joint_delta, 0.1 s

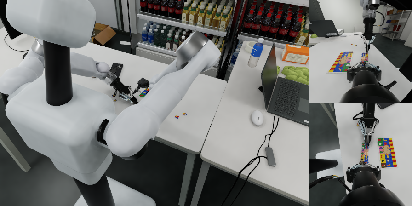R joints 50 75 -121 99 92 -21 -11, 438 -30 11, 8 25 -96, 99 -17 4, 3. L joints -14 -52 90 -63 -65 -24 54, 486 58 9, -12 -86 -50, -99 15 0, 8. Camera -308 -466 978, 62 32 -71, 46 -89 0

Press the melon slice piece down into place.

R498498503501489496499501
